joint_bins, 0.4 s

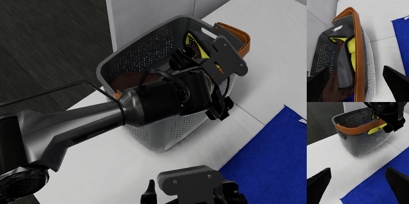R joints 52 104 -83 0 20 0, 319 120 260, 48 67 -57, 81 -58 0, 99. L joints -18 112 -103 38 55 -23, 522 247 256, 65 32 -69, -3 -90 -44, 99. Camera 140 4 769, 41 43 -80, 72 -69 0

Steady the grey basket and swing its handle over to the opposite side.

128 128 128 128 128 128 255 128 122 128 123 127 132 255
